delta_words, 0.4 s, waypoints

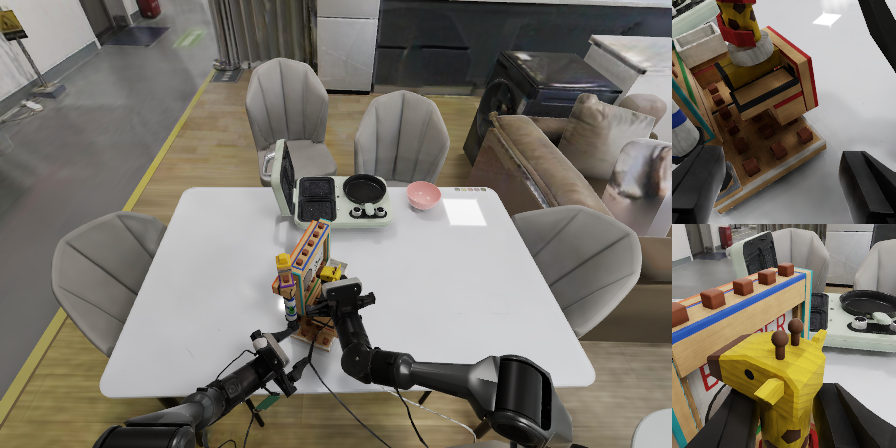R 11 660 435, -24 21 95, 97 2 24, 27. L -77 770 324, 64 40 66, 61 26 -75, 60. Camera 875, 2 73 69, 100 -2 0

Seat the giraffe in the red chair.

R right 1 down 4 away 1 tipaway 0 close 14 L right 0 tipaway 0 close 1
